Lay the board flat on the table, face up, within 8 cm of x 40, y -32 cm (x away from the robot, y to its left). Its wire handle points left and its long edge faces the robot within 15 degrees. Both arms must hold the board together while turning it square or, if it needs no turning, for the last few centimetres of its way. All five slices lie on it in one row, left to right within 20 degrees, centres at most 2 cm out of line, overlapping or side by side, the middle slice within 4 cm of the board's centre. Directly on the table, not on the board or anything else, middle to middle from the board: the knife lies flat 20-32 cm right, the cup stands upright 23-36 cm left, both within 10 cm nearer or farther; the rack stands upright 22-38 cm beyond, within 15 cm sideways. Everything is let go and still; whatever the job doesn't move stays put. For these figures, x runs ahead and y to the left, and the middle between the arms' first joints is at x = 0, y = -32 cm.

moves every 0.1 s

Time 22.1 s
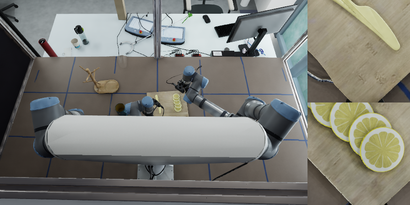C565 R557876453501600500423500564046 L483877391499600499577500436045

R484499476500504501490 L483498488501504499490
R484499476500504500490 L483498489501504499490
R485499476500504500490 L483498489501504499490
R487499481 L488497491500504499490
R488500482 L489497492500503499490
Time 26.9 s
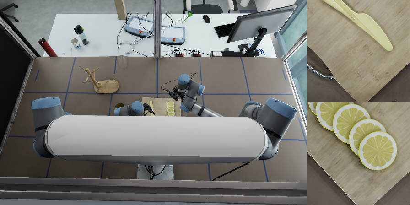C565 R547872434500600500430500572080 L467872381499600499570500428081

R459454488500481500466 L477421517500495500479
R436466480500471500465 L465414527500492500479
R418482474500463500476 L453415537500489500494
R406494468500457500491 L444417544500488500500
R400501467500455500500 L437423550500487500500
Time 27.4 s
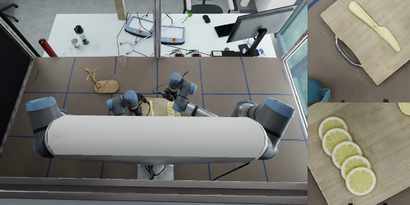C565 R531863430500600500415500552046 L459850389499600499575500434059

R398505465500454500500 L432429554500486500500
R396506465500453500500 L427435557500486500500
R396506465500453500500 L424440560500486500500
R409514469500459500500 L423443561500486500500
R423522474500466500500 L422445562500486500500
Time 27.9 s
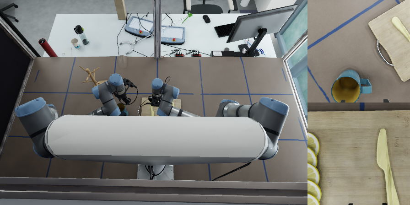C565 R498865419500600500400500502045 L436828408499600499584500446060

R447526482500477500500 L421446562500486500500
R467529489500485500500 L421447563500486499500
R482524494500492500500 L420449563500486500500
R491520497500496500500 L419450564500486500500
R495513499 L418453565500486500500
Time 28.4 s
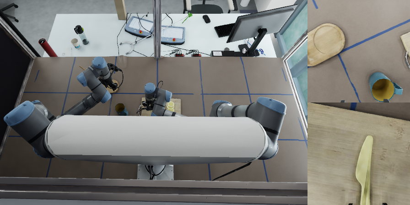C565 R487873416501600500401500486045 L412812428499600499591500459060

R497508500 L418455566500486500500
R498504500 L417460567500486499500
R499502500 L416463568500486499500
L416468567500486499500
L416473567500486500500
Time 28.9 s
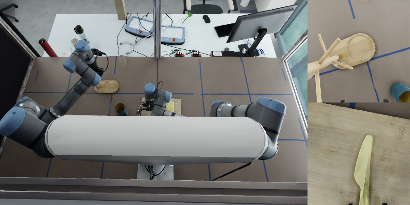C565 R487874415501600500401500486045 L390802447500600499596500471060

L427479558500488500500
L438484549500490500500
L457490533501493500500
L473494521501496500500
L485496511
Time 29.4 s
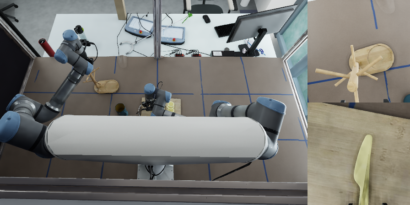C565 R487874416500600500401500486045 L372796462500600500598500482060

L493498506
L497499503
L499499502
hold
hold
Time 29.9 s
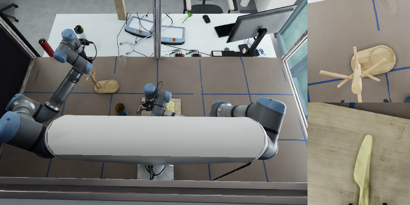C565 R487874416501600500401500486045 L370796463500600500598500482060

hold
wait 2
R500499500500500501460 L495514503
R500499500500500501460 L489527507
R500499500500500500460 L488542507
L489554506
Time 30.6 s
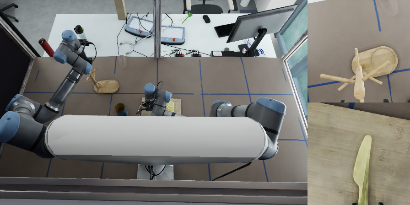C565 R487874415500600500401500486027 L369801465500600500598500482060

R509486501500501500466 L492551503
R517472500500501500481 L495545501
R500500500 L500500500
R500500500 L500500500
R496507500500500500504 L500494500
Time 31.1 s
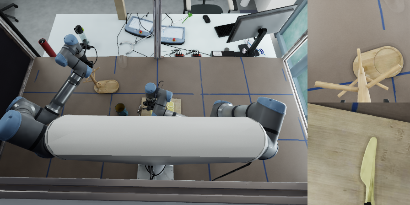C565 R488872415500600500401500486001 L367809466500600500598500482060

R496507500500500500505 L501495500
R496504499500499500505 L501498500
R498502499500499500505
R498501499
hold
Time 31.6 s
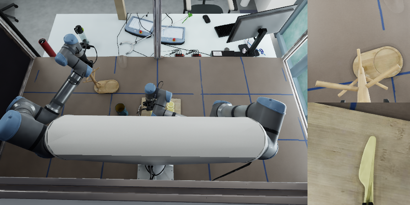C565 R487873415500600500401500486006 L367808466500600500598500482060

hold
hold
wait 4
R501500501500501500540 L499501500
R501500501500501500540 L499502500
R501500501500501500540 L499503500
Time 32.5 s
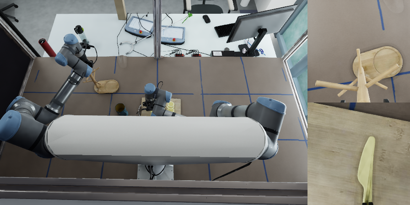C565 R487873415500600500401500486011 L368808466500600500598500482060

R501500501500500500540 L499504500
R501500501500500500528 L499505500
R501500501500500500513 L499506500
L499507499
L499507499
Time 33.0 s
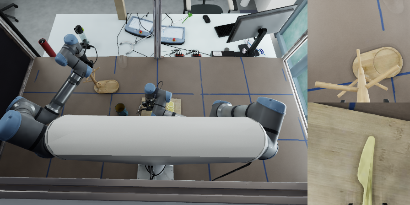C565 R487873415500600500401500486045 L368809466500600500598500482060

R501500501 L499507499
R500501501 L498507499
L498507499
L498506499
L499506499
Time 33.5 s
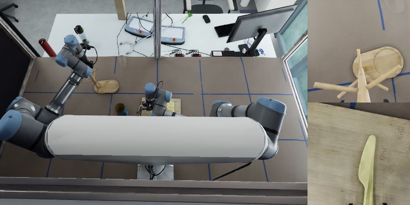C565 R487873416500600500401500486045 L367810466500600500598500482060

L499506499
L499506500
R499499501 L499506500
L499507500
L499507499
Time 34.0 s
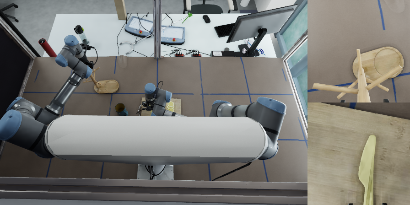C565 R487874416500600500401500486045 L367811466500600500598500482060

L499507499
L498507499
R500501501 L498507499
L498507499
R500502500 L499507499
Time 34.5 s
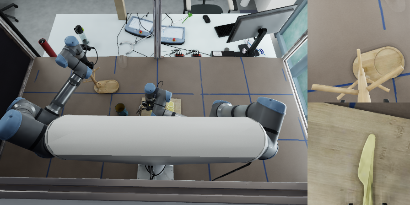C565 R487873416500600500401500486045 L367812466500600500598500482060

R500503500 L499506499
R500503500 L499506499
R500504500 L499506499
R500503500 L499506499
R500504499 L499505500
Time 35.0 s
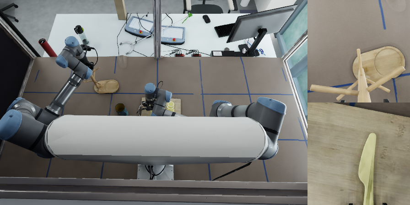C565 R487874416500600500401500486045 L367813466500600500598500482060

R500504499 L499504500
R500503499 L499503500
R500503499 L499503499
R500503498 L499503499
R500503498 L499502499
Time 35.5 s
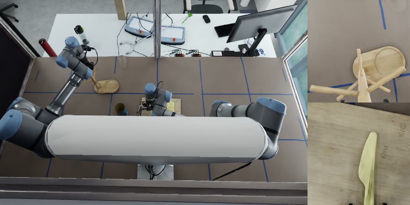C565 R487875417500600500401500486045 L367814466500600500598500482060

R500503498 L499502499
R500503499
R500503499
R500503500
R500503500
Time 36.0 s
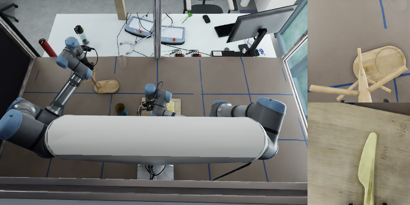C565 R487876416500600500401500486045 L367814465500600500598500482060

R500503500
R500502500
R500502499
R500500500
hold
R501499500
R501498499
R501497499
R502497499
R501497499
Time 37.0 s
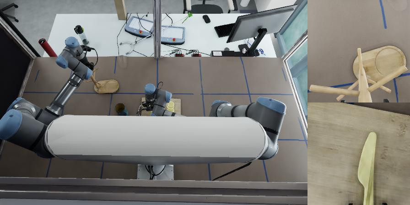C565 R487876416500600500401500486045 L367814465500600500598500482060

R502498499
R502499500
hold
hold
hold
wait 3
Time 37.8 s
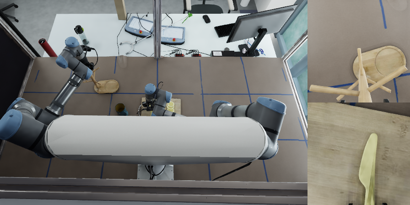C565 R487876416500600500401500486045 L367814465500600500598500482060

R500498500 L500500500500500500460
R499498500 L500500500500500500460
R499498500500500500460 L500500500500500500460
R499498500500500500460
R499499500500500500460 L500499500500500500460
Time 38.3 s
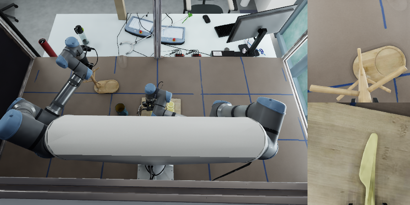C565 R487875416500600500401500486040 L367814465500600500598500482026

L500499500500500500470
R506485500500500500466 L504485501500500500477
R513470499500501500481 L508470501500500500477
R540470499500502500483 L532469506500500500477
R567477498500504500483 L556472510
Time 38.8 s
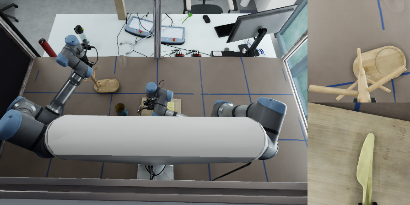C565 R489871416500600500401500486017 L368810466499600500598500482023

R589486498500505500483 L577481514
R603493498500506500490 L593490516
R611496497500506500490 L601496517
R614498497500507500490 L604500517
R616499497500507500490 L606501517
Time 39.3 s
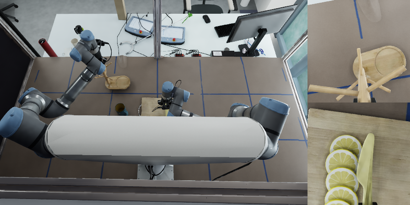C565 R517867415500600500400500492017 L393805470500600500598500482023

R616500497500507500490 L607502517
R616500497500506500490 L607502518
R616500497500506500490 L607502518
R607505497500506500490 L608502518
R598510497500505500490 L608502518
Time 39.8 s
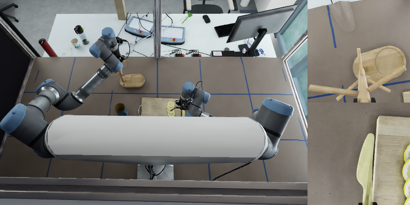C565 R555868414500600500400500499017 L428805476500600500598500482023

R571523498500504500490 L608502518
R547534498 L608502518
R527534499 L605503517
R515533499 L601503516
R507524499 L578513512
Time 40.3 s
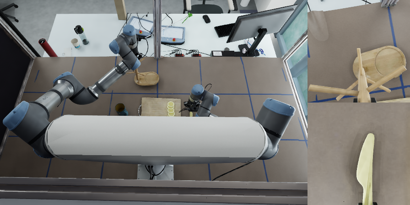C565 R569876414500600500400500502017 L459806481500600500598500482023

R504516499 L557524508
R502509499 L535527505
R502506499 L519526502
R501504499 L510519501
R501503499 L505513500
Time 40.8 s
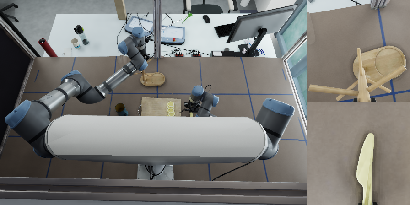C565 R570878414500600500400500502017 L470812482500600500598500482023

R501502499 L503508499
L502505499
L502504499
L501503499
hold
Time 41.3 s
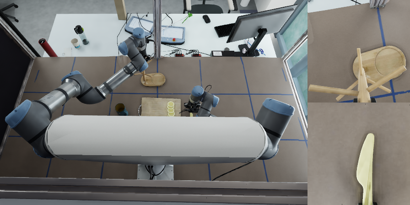C565 R570879413500600500400500502017 L471813482500600500598500482023

hold
hold
hold
hold
R499497500500500500528 L499497501500500500537
R499494500500500500528 L499495501500500500537
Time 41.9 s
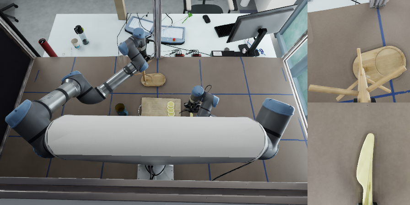C565 R570879413500600500400500502017 L471814482500600500598500482023

R499487500500500500528 L499486501500500500537
R500480501500500500528 L500477501500500500537
R495464502500500500540 L497455500500500500529
R491451504500500500538 L495437499500500500513
R468456510500502500531 L471440494
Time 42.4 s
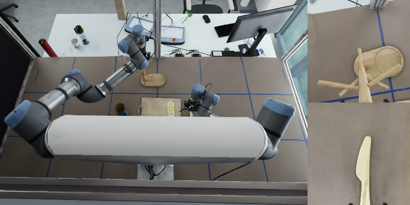C565 R569871413500600500400500502050 L470806482499600500598501482060

R446464516500504501531 L448447489
R427478521500506501521 L426462484
R414488525500507500506 L410476481
R411496526500507500500 L401485479
R409499525500507500500 L397490478
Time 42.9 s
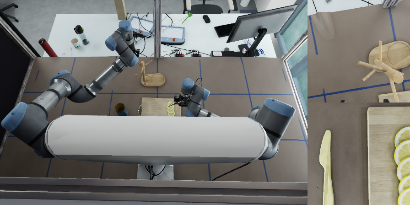C565 R551864419500600500400500507076 L452795479499600500598501482060

R421500522500506500500 L395492477
R433501518500505500500 L395493477
R454501512500503500500 L395493477
R471501507 L395493476
R484501504 L394493476
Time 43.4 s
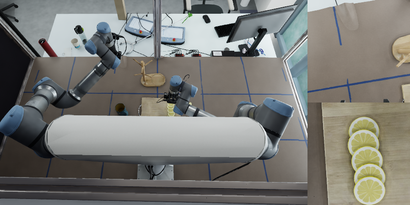C565 R531864425499600500401499512076 L421793473499600500598501482060

R492501502 L394493476
R496501501 L396494477
L398494477
L412495480
L425495483
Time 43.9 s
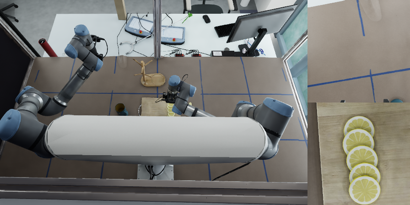C565 R529865426500600500401500512076 L387792466499600500598501482060

L448496488
L467497492
L482498496
L491498498
L496498499
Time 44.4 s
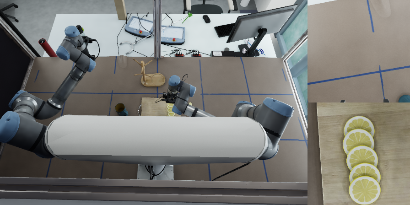C565 R529865426500600500401500512076 L376791464499600500598501482060

hold
L502499500
L503500501
L503500501
L503501501
L503501501
L502501501
